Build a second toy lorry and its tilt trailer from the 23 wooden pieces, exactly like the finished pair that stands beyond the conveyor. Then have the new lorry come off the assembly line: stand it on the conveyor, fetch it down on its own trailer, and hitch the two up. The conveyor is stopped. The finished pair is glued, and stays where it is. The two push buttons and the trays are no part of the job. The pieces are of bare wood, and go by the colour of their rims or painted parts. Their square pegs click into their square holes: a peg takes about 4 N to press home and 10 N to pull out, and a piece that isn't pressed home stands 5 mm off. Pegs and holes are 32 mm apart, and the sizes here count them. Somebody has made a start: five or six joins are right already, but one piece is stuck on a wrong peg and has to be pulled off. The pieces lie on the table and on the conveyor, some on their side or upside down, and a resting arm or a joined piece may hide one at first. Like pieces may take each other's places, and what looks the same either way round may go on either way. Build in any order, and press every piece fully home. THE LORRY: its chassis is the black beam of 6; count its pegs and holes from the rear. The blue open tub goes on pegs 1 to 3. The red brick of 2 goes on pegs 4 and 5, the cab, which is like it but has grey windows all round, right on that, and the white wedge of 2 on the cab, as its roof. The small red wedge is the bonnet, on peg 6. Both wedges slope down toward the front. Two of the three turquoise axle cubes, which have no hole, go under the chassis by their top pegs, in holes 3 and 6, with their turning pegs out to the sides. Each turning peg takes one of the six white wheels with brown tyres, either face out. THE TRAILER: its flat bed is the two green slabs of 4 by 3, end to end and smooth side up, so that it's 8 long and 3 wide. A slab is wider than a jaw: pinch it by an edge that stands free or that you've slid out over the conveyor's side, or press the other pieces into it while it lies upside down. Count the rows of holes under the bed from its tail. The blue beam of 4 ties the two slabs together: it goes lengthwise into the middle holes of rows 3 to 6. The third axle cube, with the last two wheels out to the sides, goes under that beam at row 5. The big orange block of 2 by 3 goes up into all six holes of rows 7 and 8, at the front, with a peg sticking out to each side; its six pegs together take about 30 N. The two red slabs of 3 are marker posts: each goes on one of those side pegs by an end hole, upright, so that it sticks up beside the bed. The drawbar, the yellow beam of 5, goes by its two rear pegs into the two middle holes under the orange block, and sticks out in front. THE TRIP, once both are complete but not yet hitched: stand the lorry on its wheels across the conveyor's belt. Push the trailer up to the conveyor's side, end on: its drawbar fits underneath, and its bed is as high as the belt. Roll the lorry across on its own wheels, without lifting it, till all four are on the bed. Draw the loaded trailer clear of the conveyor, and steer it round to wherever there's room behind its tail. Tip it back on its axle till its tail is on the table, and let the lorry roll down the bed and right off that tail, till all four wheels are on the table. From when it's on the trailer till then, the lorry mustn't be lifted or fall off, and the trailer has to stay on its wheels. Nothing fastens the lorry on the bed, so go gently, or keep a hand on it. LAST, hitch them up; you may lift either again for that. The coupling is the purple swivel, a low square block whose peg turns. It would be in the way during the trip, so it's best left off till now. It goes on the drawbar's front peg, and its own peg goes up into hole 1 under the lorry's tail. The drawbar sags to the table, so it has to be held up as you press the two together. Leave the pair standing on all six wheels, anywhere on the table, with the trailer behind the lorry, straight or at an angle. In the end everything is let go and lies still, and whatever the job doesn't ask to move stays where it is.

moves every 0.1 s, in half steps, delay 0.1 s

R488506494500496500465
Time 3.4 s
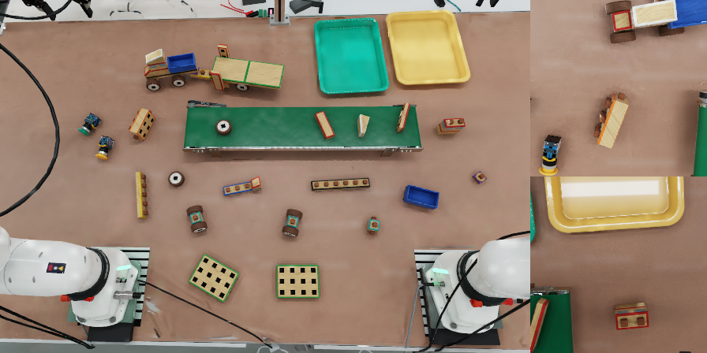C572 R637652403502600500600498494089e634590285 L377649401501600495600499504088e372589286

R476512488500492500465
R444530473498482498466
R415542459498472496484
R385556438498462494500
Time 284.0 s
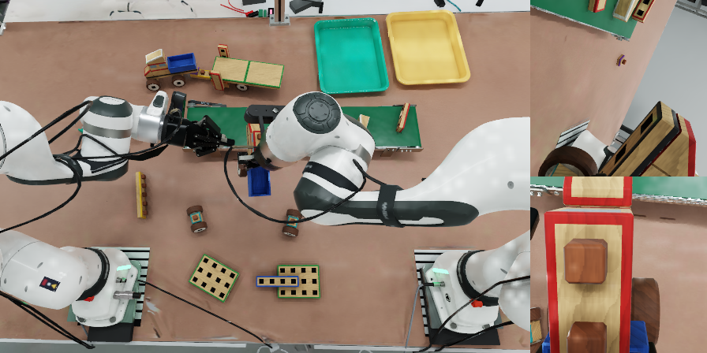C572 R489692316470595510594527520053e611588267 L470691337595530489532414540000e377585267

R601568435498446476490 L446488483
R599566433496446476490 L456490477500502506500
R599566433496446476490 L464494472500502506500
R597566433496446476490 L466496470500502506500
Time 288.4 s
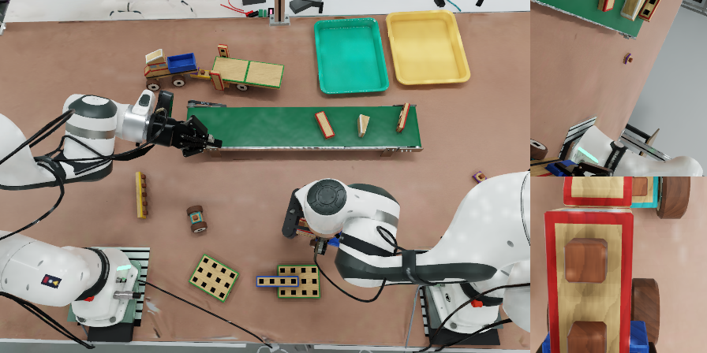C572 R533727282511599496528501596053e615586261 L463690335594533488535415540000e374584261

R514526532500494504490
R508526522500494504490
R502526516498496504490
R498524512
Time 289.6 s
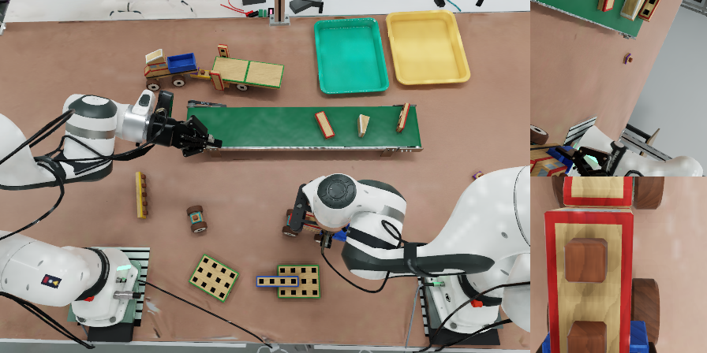C572 R536732286509600497527501596053e614587262 L463690335594533488535415540000e374584261

R494514506
R494506504
R492498502
R492494500
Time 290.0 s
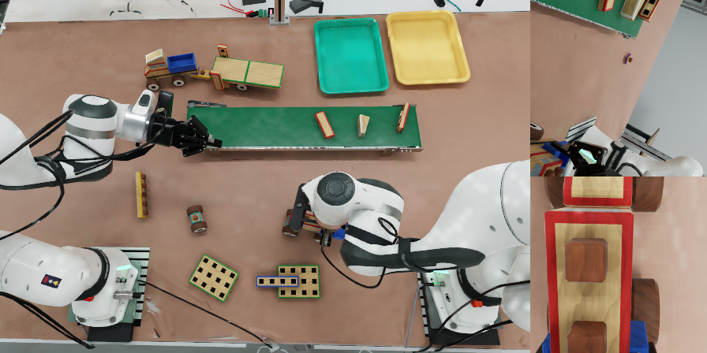C572 R536735287509599495526502597053e612587264 L463690335594533488535415540000e374584261

R494492500
R500496498
R502498498
R504498496
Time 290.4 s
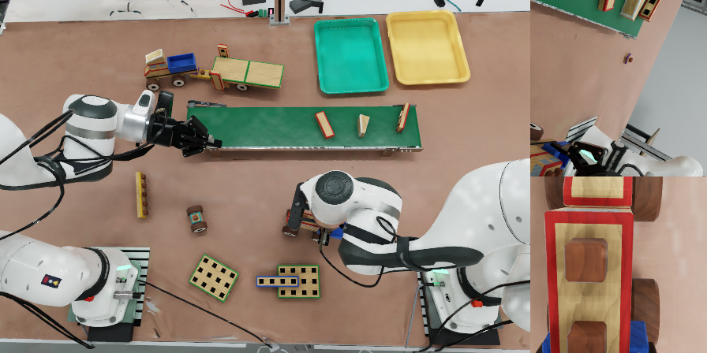C572 R535734288508600495526502597053e612587265 L463690335594533488535415540000e374584261

R504498496
R504498496
R504498498
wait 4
R500504498
R500508498
R500514498
R500518498
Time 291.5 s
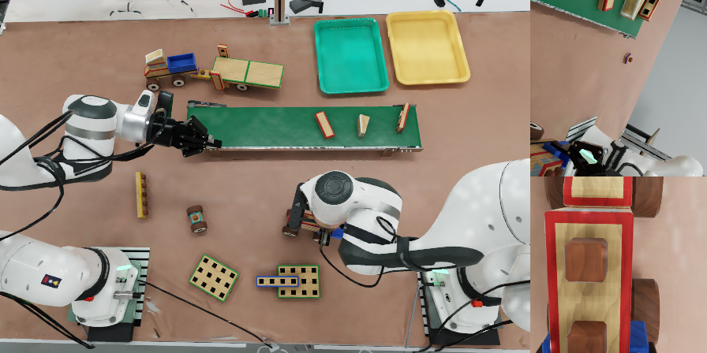C572 R535734288509599495525502597053e612587265 L463690335594533488535415540000e374584261

R500518498
R498516496
R498514498
R498514498
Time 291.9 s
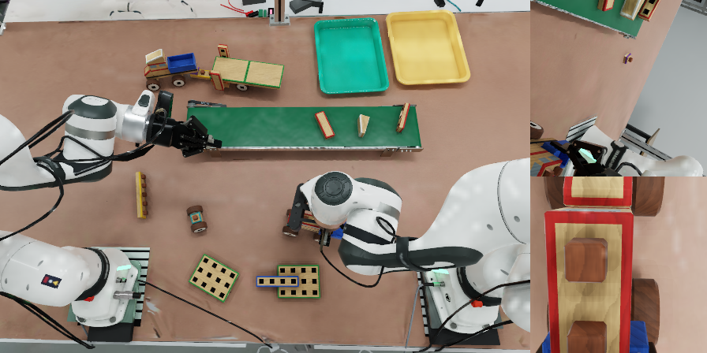C572 R536735288510599495525502597053e611588265 L463690335594533488535415540000e374584261

R498514498
R498514498
R498512498
R498510498
R500506500
hold
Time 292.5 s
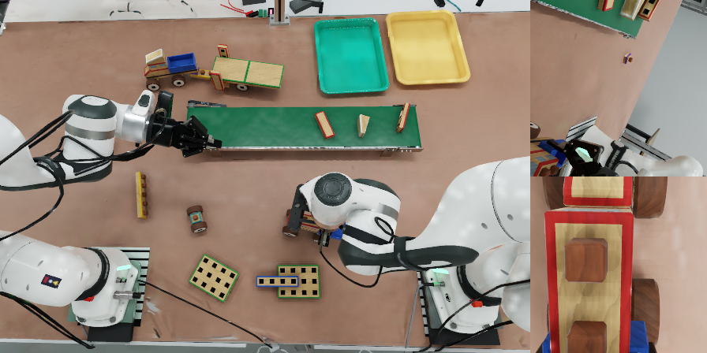C572 R535736287509600495525502597053e610588266 L463690335594533488535415540000e374584261

hold
hold
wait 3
R502500500502500500514
R502500500502500500512
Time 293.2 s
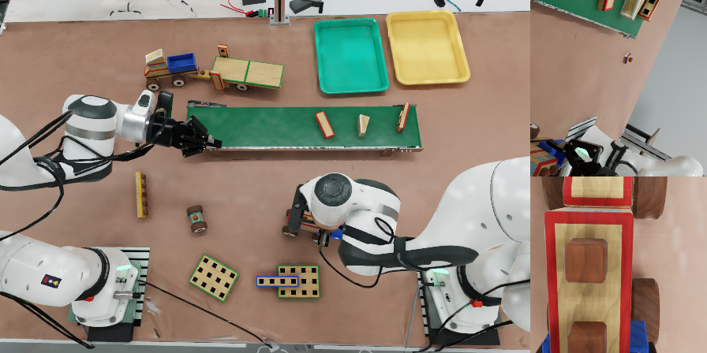C572 R535736287509600496525502597053e610588266 L463690335594533488535415540000e374584261

R502500500500500500512
R502498500500500500506
hold
hold
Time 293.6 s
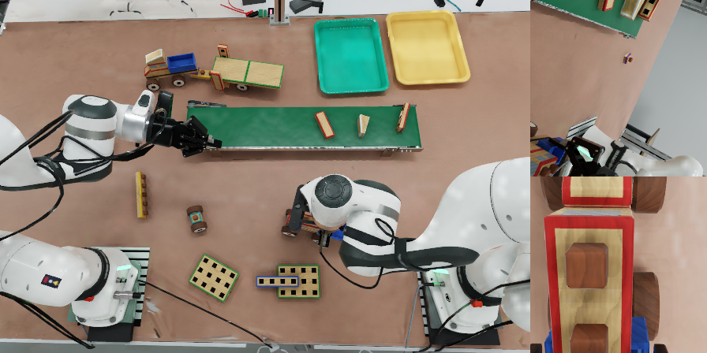C572 R536737287509600496526502597064e610588266 L463690335594533488535415540000e374584261

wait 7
R498492500
R498488500
R496476502
R496464502
R496448500
R498436498
R496430496
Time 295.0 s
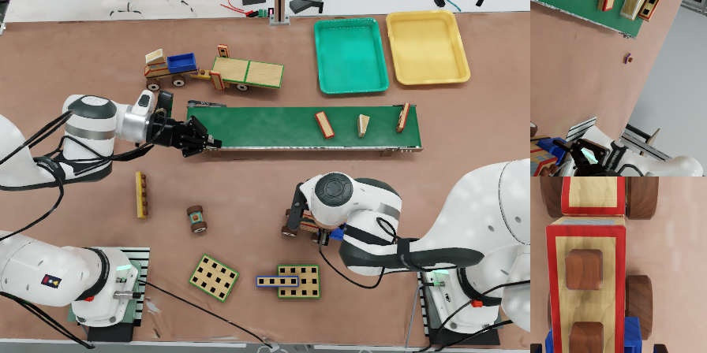C572 R535733288508600497526500597064e612587264 L463690335594533488535415540000e374584261

R494428494
R486436496496498502500
R478446498496498504500
R462462499498500506500
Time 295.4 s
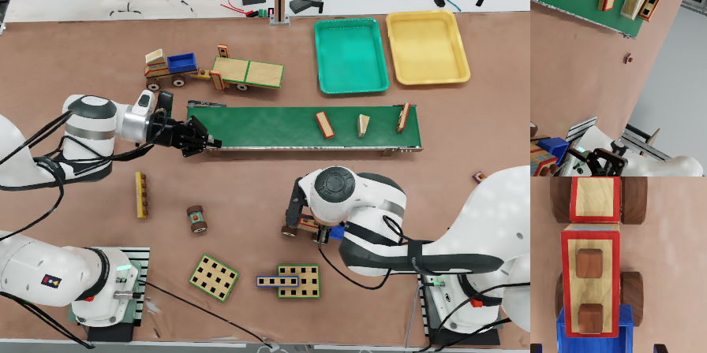C572 R533724289508600499526499597064e617586260 L463690335594533488535415540000e374584261

R452474501498500508500
R442486503498500508500
R436494505498500508500
R438504505498500508500
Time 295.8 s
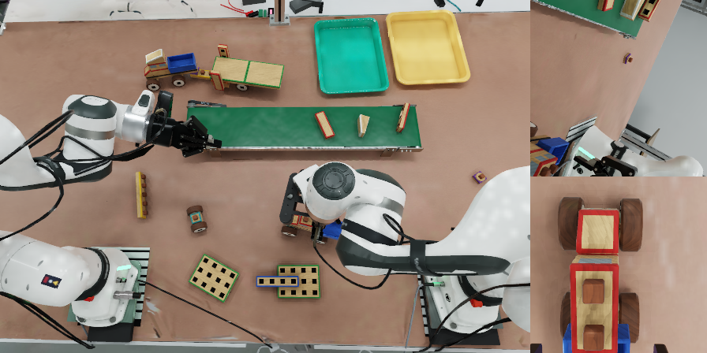C572 R527719291503600501525499597064e618586260 L463690335594533488535415540000e374584261

R444512505498500506500
R456518501
R468520500
R476518500498502498460
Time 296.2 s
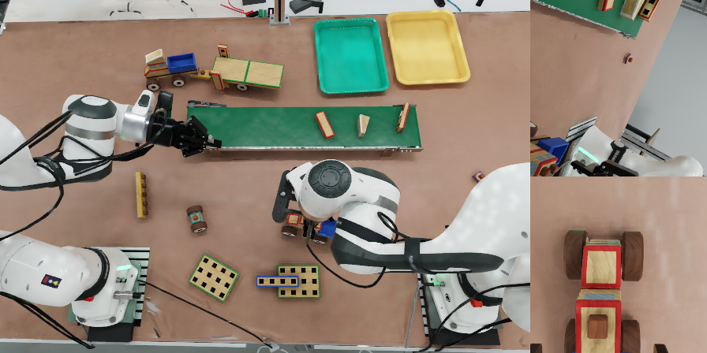C572 R521718292499600501525499597064e617586261 L463690335594533488535415540000e374584261

R482516500498502498460
R484514500498502498460
R484514500498502498460
R486514500498502498471
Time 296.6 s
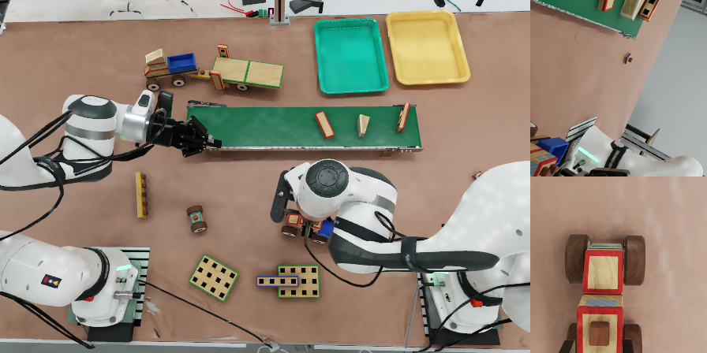C572 R520718292499600501525500597025e615586262 L463690335594533488535415540000e374584261

R486514500500500498479
R490510500500500498495
R494506500
hold
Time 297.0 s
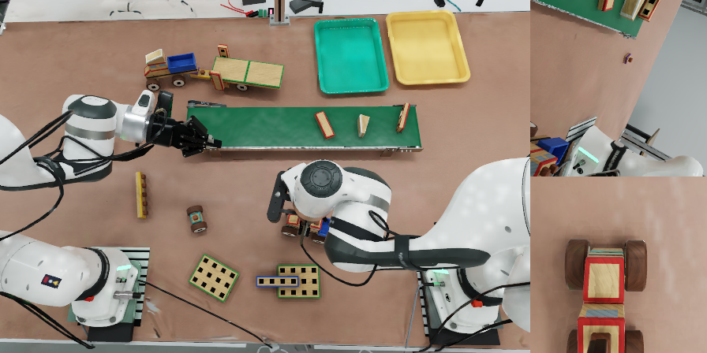C572 R519720292500600500525500597000e613587263 L463690335594533488535415540000e374584261

hold
R502496500
R504496500
R504496498
R504496498
R504496498
R504496500
R504496500
R504496500
R504496500
R504496500
R504498500
R504500500
R506502500
R506506500
R506510500
R506514500
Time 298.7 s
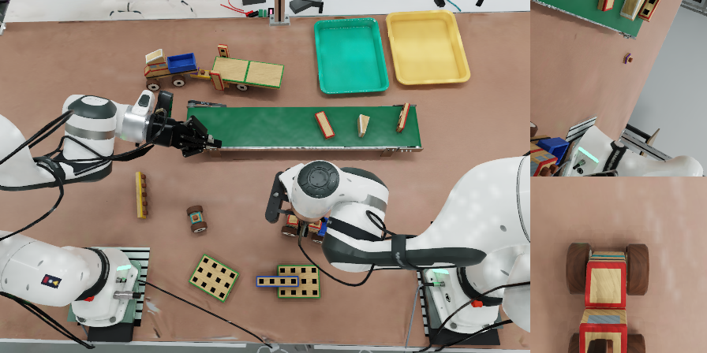C572 R518720292500600500525500597000e612587264 L463690335594533488535415540000e374584261

R504514500
R502516500
R502514500
R500514500
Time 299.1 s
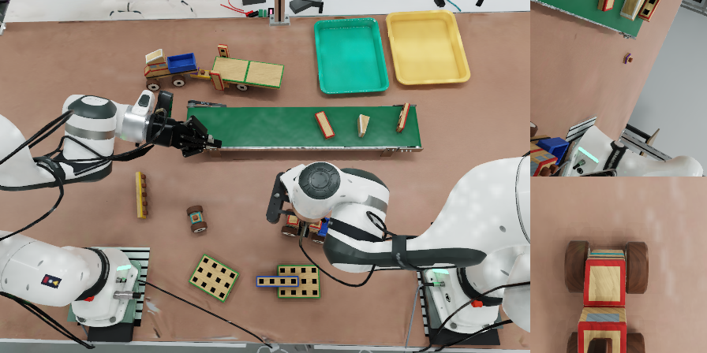C572 R519721292500600501525499597000e612587264 L463690335594533488535415540000e374584261

R502520498
R506528498498500498500
R508534496496500496500
R510540494494500496500
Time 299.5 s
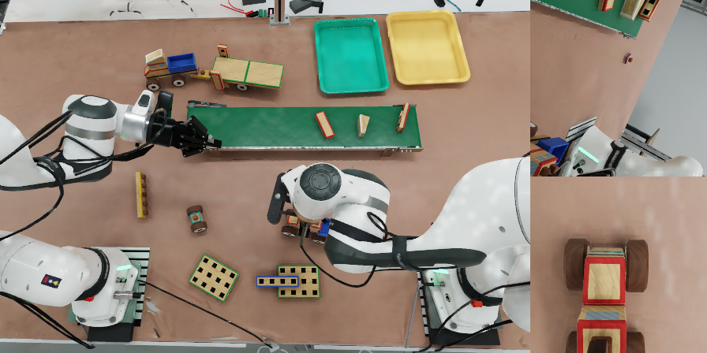C572 R519722291500600501525499597000e612587264 L463690335594533488535415540000e374584261

R508540494494500496500
R506542494494500496500
R506542494494500496500
R506542494494500496500
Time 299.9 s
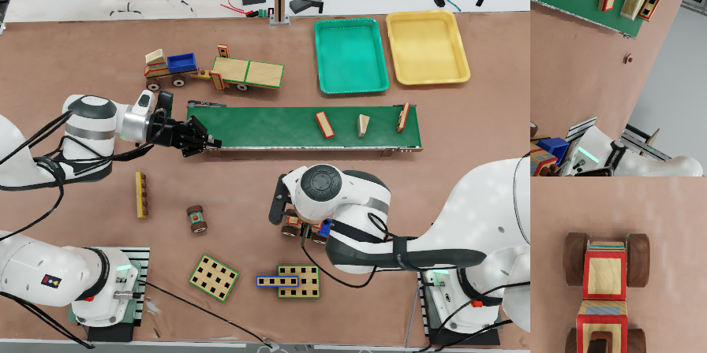C572 R520723291501600501525499597000e612587264 L463690335594533488535415540000e374584261

R506542496494500496500
R506542496494500496500
R500530498496500498500
R496516500
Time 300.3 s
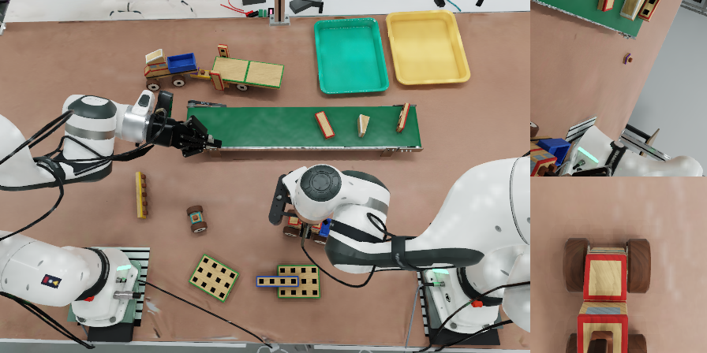C572 R520723291501600500525500597000e612587264 L463690335594533488534415540000e374584261

R494510502498500500500
R488504506500500502500
R488504506
R490504504
R492504504
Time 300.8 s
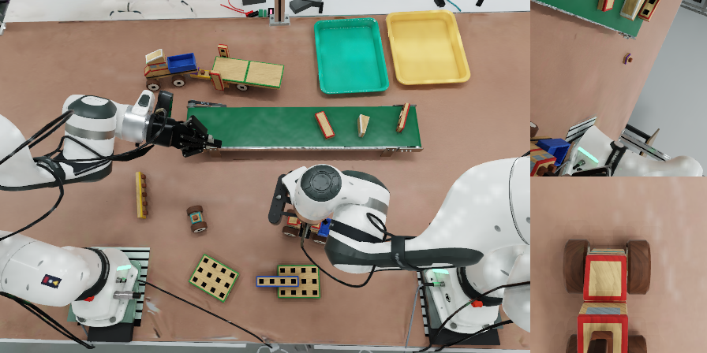C572 R520723291500600500525500597000e612587264 L463690335594533489534415540000e374584261

R492504504
R492504504
R492504504
R492504504
R494504504
R496504504
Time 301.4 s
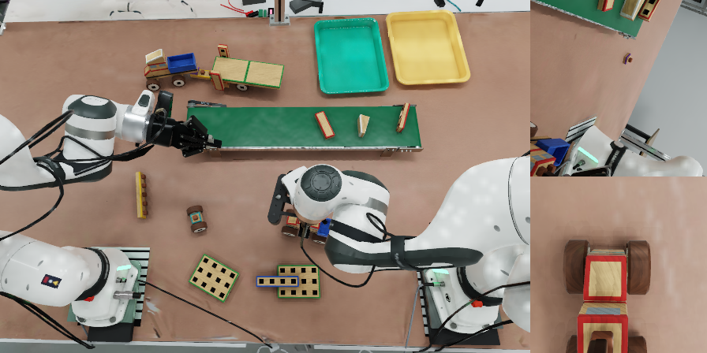C572 R519723291499600501525500597000e611587264 L463690335594533489534415540000e374584261

R498504502
hold
R502504502
R504504500
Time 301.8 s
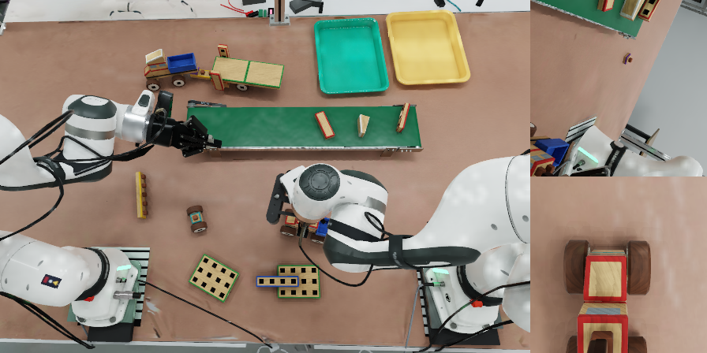C572 R518723291499600500525500597000e611588265 L463690335594533489534415540000e374584261

R504504500
R506504500
R506504500
R506504500
R506500500
R506498500
R506486500
R506476500
R514462498
R522448496
R532440492500500500540
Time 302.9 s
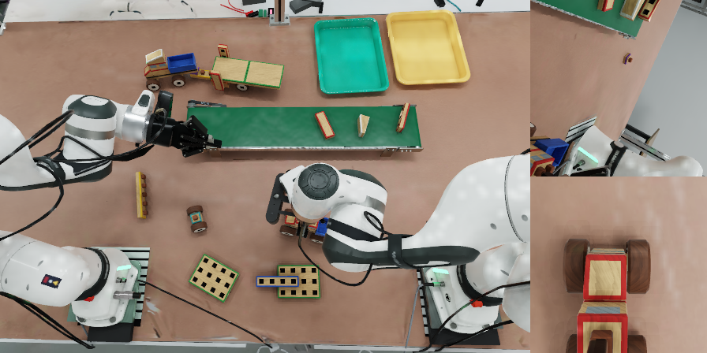C572 R518723292500600500525500597000e611588265 L463690335594533489534415540000e374584261

R540434491500500502540
R544438487500498502540
R550448483500498504538
R544458483500498504525
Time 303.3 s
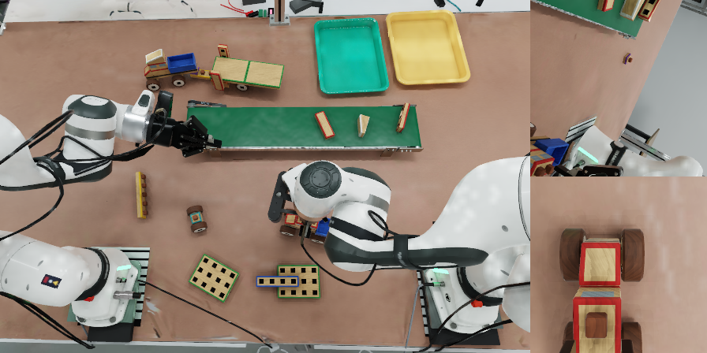C572 R521720292501600501526499597035e613587263 L463690335594533489534415540000e374584261

R536462484498498504512
R526464486
R518464486
R516464488
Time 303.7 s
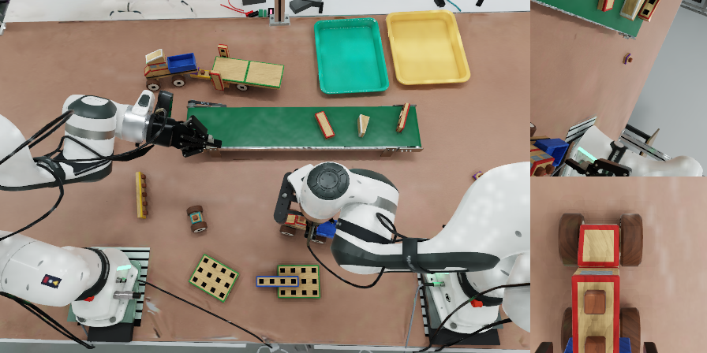C572 R524720291501600501526499597054e616586261 L463690335594533489534415540000e374584261

R516464488
R514464490
R510464494
R502470498
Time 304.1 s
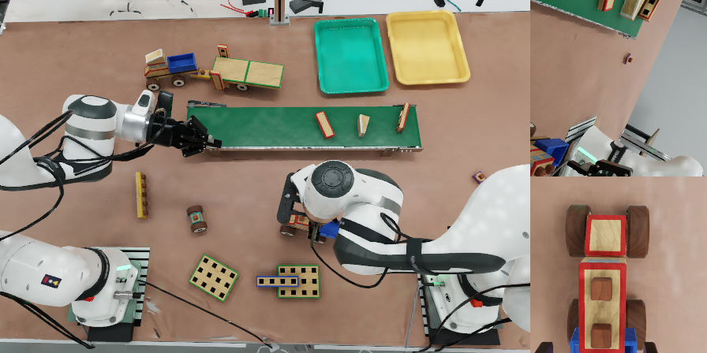C572 R525719290501600499525501597054e618586260 L463690335594533489534415540000e374584261

R498478500
R496490502
R496500502
R496506502
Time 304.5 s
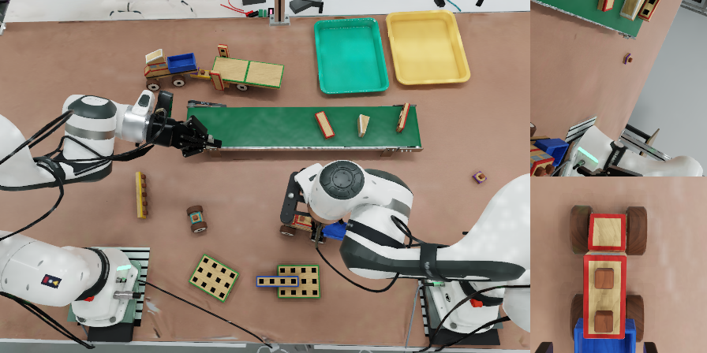C572 R526715290499600500525500597054e622585257 L463690335594533489534415540000e374584261

R496508502
R494506500
R494506500
R494506500
R494506500
R494506500
R494506500
R492504500
R492502502
R492500502
